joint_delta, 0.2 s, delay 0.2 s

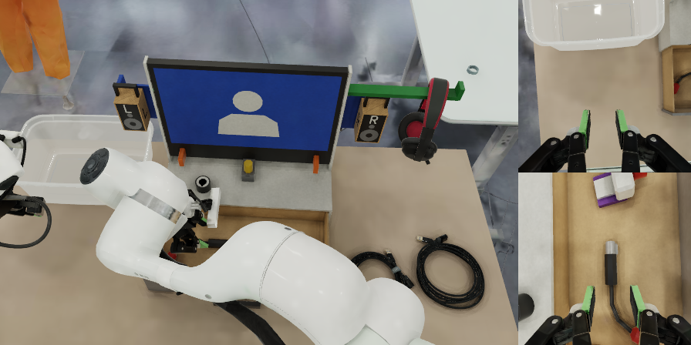R joints 44 50 15 -55 -31 86 154, 507 86 85, 13 -43 -89, -99 4 -16, 41. L joints -47 -47 35 -142 37 121 -25, 455 390 261, 39 -1 -92, -4 -100 -1, 31. Camera 24 -54 1009, 58 2 -82, 3 -100 0

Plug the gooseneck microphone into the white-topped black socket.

R478481498418500562514500 L500500500500500500500499
